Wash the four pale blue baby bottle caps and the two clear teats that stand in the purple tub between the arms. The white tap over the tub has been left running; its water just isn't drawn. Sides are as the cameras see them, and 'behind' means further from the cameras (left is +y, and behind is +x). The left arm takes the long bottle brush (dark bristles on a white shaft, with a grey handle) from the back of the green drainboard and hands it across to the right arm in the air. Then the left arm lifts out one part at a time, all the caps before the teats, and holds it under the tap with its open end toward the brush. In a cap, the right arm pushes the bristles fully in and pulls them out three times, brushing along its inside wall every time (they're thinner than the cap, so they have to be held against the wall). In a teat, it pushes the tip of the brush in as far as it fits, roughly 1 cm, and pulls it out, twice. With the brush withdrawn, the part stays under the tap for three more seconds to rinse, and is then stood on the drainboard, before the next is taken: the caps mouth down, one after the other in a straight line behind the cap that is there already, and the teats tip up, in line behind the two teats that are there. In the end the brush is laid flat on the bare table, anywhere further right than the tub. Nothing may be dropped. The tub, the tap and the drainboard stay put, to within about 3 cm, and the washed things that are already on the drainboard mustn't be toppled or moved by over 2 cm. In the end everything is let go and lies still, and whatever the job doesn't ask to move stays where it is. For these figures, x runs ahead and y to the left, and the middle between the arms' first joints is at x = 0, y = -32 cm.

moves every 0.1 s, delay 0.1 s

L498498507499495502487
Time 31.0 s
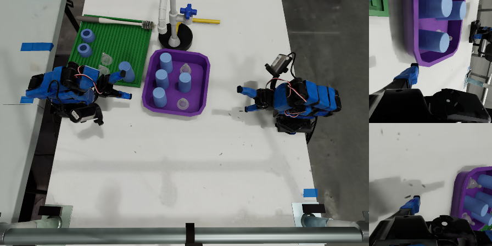C571 R544659320442581505581558493111 L466650325580560496440580504111

L497496513498490504487
L495492525497482507477
L493490535496475510484
L491489541495471511476
L490490544494469511484
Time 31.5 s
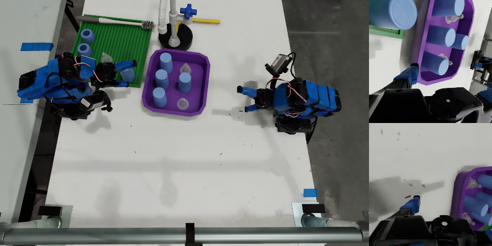C571 R544659320442581505581558493111 L464647337570570515433572482083

L490493546493468510477
L490495548492468508484
L488500550492470507476
L486504551492471507484
L484509551491473506477
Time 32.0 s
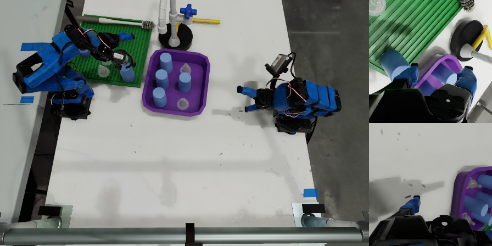C571 R544659320442581505581558493111 L458646362540585535443553437048

L483511552492474505484
L480513549491477504490
L479515546491479504500
L479516545493481502500
L479516544495483501500
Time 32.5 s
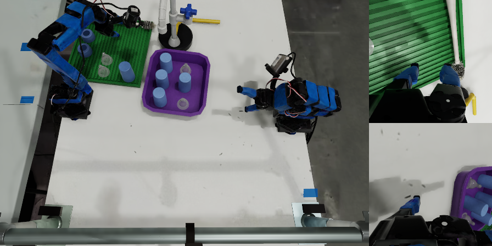C571 R544659320442581505581558493111 L450653388517593533471536412029

L480514539497485500500
L482512534498487500500
L487508523499492500500
L491504514501495500500
L495500507501497500500
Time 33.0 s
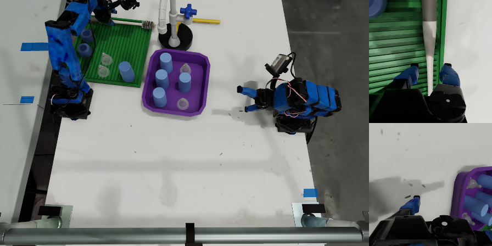C571 R544659320442581505581558493111 L442660404510595531489532406029

L497499502
L498498501
L498498501
L498498501
L498499501
L498499501
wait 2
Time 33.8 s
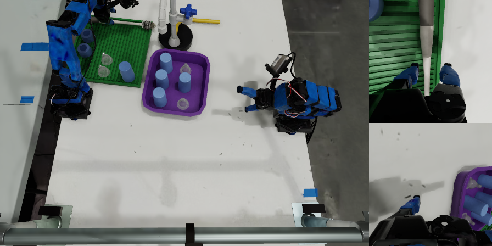C571 R544659320442581505581558493111 L441660406509595531490532406029

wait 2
L504504501499501500500
L510508502498503500500
L509515502496503501500
L505518503496501501500
L504515502497501501500
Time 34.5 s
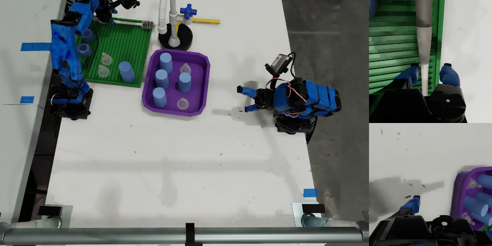C571 R544659320442581505581558493111 L442665408509596528491529405029

L503510501
L503504501499501500472
L502502500499501500472
L503501499500501500485
L503501499500501500486
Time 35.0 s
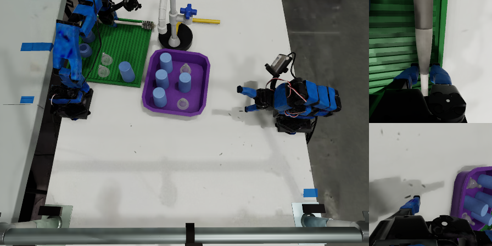C571 R544659320442581505581558493111 L442667408508596526491527404015

L502501499500501500486
L502501499500501500486
L502501499
L502501499
L502501499
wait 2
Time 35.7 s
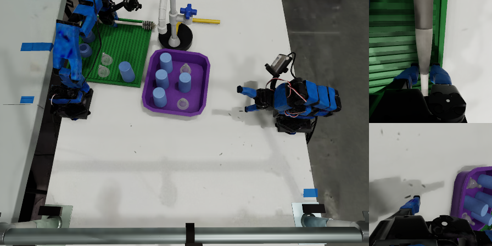C571 R544659320442581505581558493111 L443667408508596527490527404015

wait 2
L499494498
L498487496
L502480495504502499490
L506475494506503498490
R497497499503495501490 L513475483506506498490
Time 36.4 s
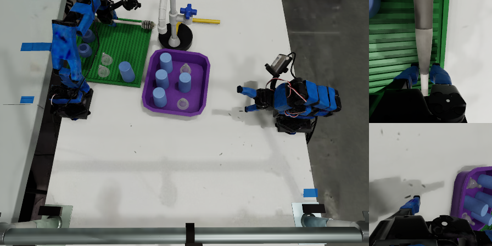C571 R544659320442581505581558493111 L444661405509596528488529405015

R494495497505491502490 L518475475506509498490
R490493496510484502483 L523477467506512498490
R487492495516477502489 L524477465507513496490
R485492494519473502484 L526479461508514495490
R484491493520472502489 L527480460508515493490
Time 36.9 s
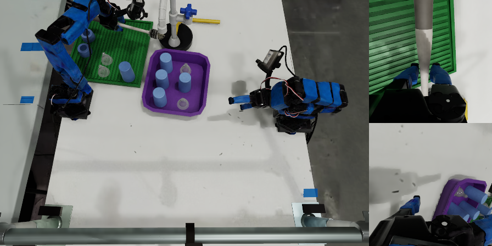C571 R539655319438578505577559525091 L454651389519592533471538412015

R485491493521472501483 L528483458508518492490
R485491493522471501489 L529484457509520491490
R484491493522471502483 L529486455508521489490
R484491493522471502489 L529486455508521487490
R484491493523472502484 L529487454506522486490
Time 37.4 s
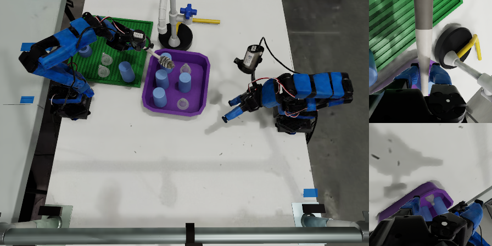C571 R530649317433574503546538580067 L470644366546582534450555433015

R483491492523472503489 L529488453505523486490
R483492492523472503483 L528489452504523485490
R483492492524472503489 L528489450502523484490
R483491493524472504491 L526491449500522485490
R483491493524473504500 L525495448499521487490
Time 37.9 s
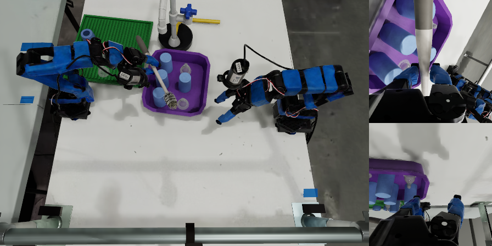C571 R521644314429570500497497600044 L485638339576564513445574461015

R483491492524473504500 L525492447497520486490
R483492492525473505500 L525486447496519484490
R483492492525473505500 L524486447495518483490
R483492492525474505500 L522487446493516483490
R486494492523476504500 L519490450493514486490
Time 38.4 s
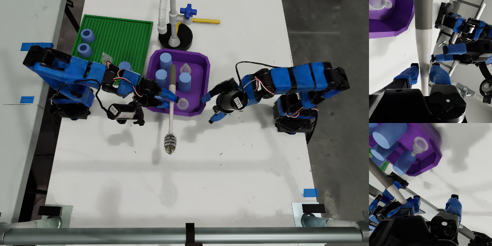C571 R512639310424565497455451575041 L497635310589541479455585474015

R488496493522478502500 L517491455493512487490
R491498494516484501500 L512491469494508490490
R494498495509490501500 L507493481496505494490
R498500496505495500500 L504493492497502496490
R500501497 L502494497498500498490
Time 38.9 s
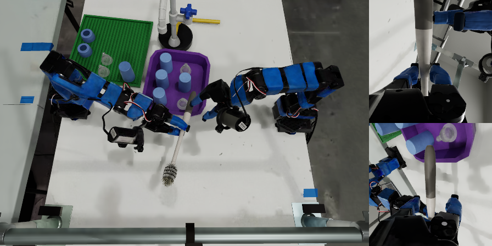C571 R507636308422563494441431543041 L502634293589526462463589474015

R501501497 L502494500
R501501497 L502494500
R500500497 L502494500
R500500497 L502494500
L501496500
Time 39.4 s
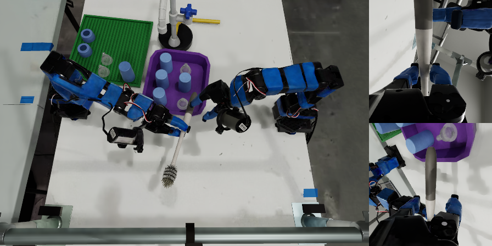C571 R507636308423563493441431542041 L503633293589524461464589473015

hold
L501498501
hold
hold
hold
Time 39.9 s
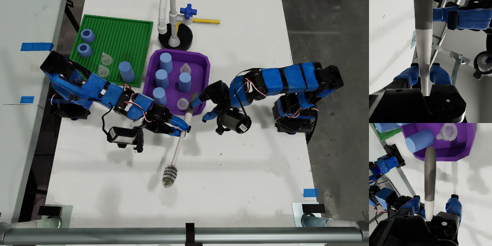C571 R507636307423563493440431541041 L503632293589523461465589472015

hold
R499505498498501501500
R497510495495502500500
R489512496497501501500
R482511498500499502500
R485510499
R489508499
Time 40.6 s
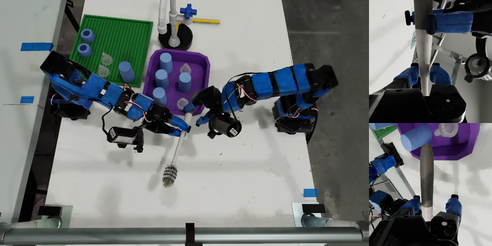C571 R501641306422562492441432543041 L503632293589523461465589472015

R494504499500500501460
R498501500500500501460
R499499500500500501473
R499498501500500501488
R499498501500501501488
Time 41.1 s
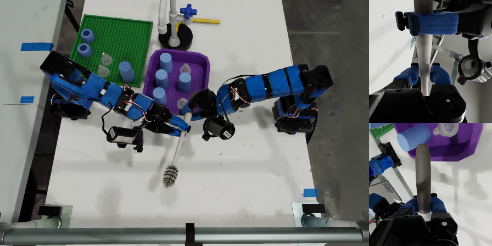C571 R500643305423563492440432542013 L503632292589523461465589472015

R498497501499501502488
R499498501
R499498501
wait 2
R506501508498504497490 L500501500500500500520
R514504515497508494490 L500501500501500500520
R525506524495513490490 L494501502501500500516
R533507531494518488490 L489502504
R540507534493522488490 L481502507501500501500
R544507535492525488490 L475502510502500503500
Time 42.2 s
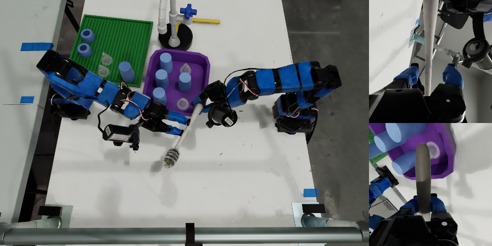C571 R513646316432574502442445560013 L499631294589522461465590472033

R544507534492527489490 L475501519499497504500
R544507532493528490490 L477502526497493505500
R544507529492529491490 L479509534490488511500
R543507526492531492490 L482513542484482515500
R541507523492531493490 L485517543481478515508
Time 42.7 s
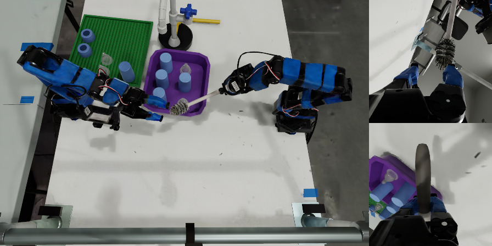C571 R535650331452586519471464589013 L487632308591530471460579454033

R539507521492532493490 L488517543480476515508
R535507516493530494490 L490519542480474515508
R531507513494528496490 L491518541479473513500
R522505509495520497490 L492517540479473513506
R514503505496513497490 L494515539479472511505
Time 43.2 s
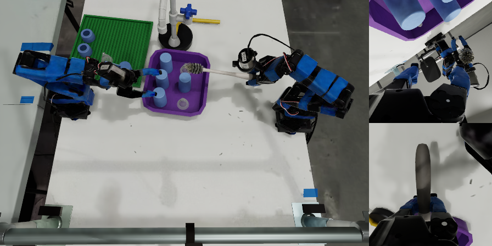C571 R551653340470591527511475596013 L483639330588547499477543413045

R508502501497507498490 L494514537479472511506
R505502500498504499490 L494514537480471511500
R503501500 L497514536481472512500
R503501499 L498514535482473513500
R503502499 L502511530485478515500
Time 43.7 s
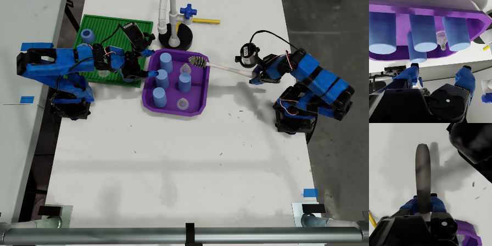C571 R552654341472592527515476596013 L482645347574565520517510402050

R503502499 L506509526487483516500
R502501500 L508507519490489514500
R502501499 L508507515493494513500
L506505509495497509500
L503504506497497506500
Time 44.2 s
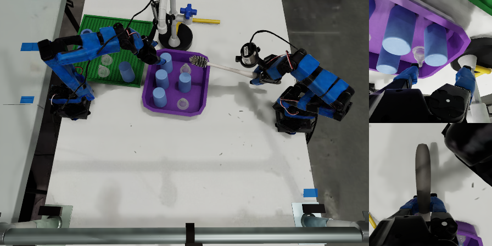C571 R553654340473592527517477596013 L486648358551584520537500407050

L500502503498498503500
L498502502
L498503501
L498503501
L498502501
L499502501
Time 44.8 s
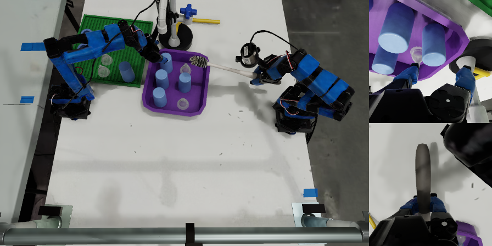C571 R553654340473593527517477596013 L487649359548586520539499408050

hold
L499502500
hold
hold
L503509501501502501500
L505518502501503501500
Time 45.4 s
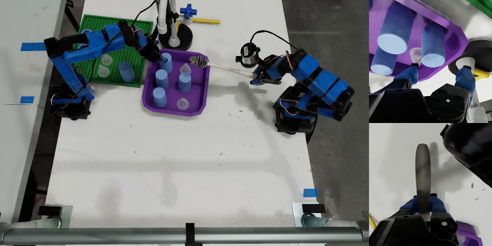C571 R553654340473593527517477596013 L487650359547586519539499408050

L510518504502502499500
L513516506502501498500
L511513505
L508508504
L505503502501502499460
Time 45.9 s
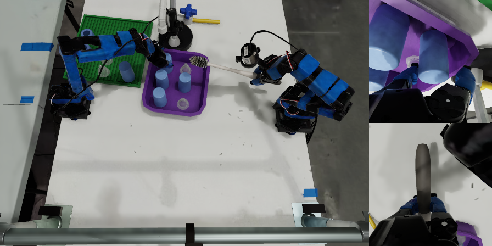C571 R553654340473593527517477596013 L491659361547586520540499408050

L503500501501502499460
L502498500501502499462
L502498500501501499462
L502498500501501499462
L502498500
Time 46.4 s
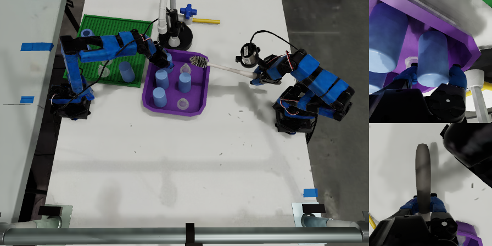C571 R553654340473593527517477596013 L491659361547586520539500408039

L502498500
hold
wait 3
L499494500501499497490
L498489499501497494490
L500484495501497489490
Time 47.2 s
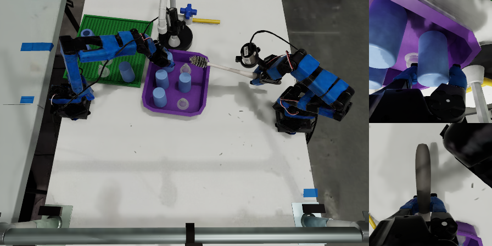C571 R553654340473593527517477596013 L492657362550584521539500408039

L502483490501497485490
L500481489500495479490
L499479488499494475490
L497479486497494473490
L496480486496495472490
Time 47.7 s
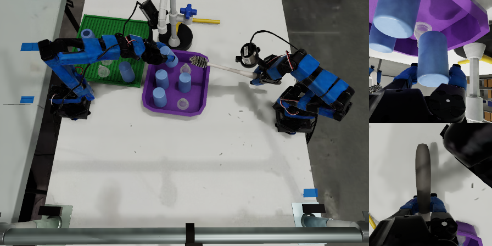C571 R553654340473593527517477596013 L492645359578555530545483413039

L495480486495497471490
L495480485493498470490
L494480484492500470490
L492480483491502470490
L492484484490504474490
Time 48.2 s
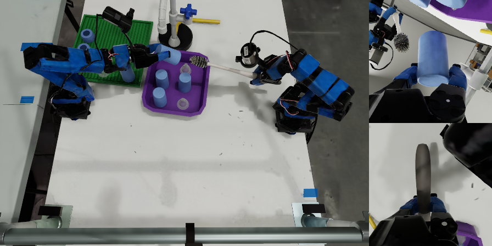C571 R553654340473593527517477596013 L489632352596506529528451417039

L493488486491505478490
L495492490493504485490
L497498492495504492490
L498500495497502496490
L499503497497501500490
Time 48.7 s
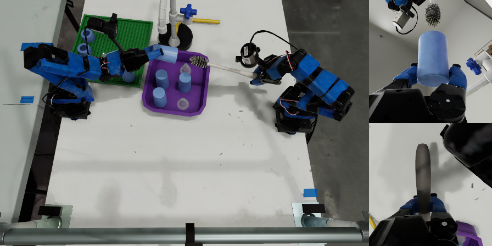C571 R553654340473593527517477596013 L487626348595482525509440421039

L500504498
L500503498
L500503498
L499503498
L499502498
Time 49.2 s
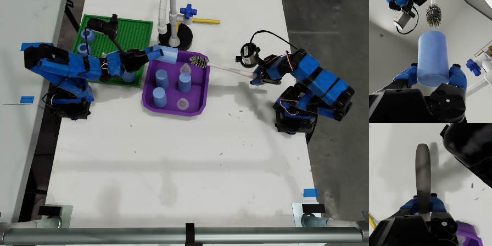C571 R553654340473593527517477596013 L487627348595482524509438422039

hold
hold
hold
hold
hold
hold
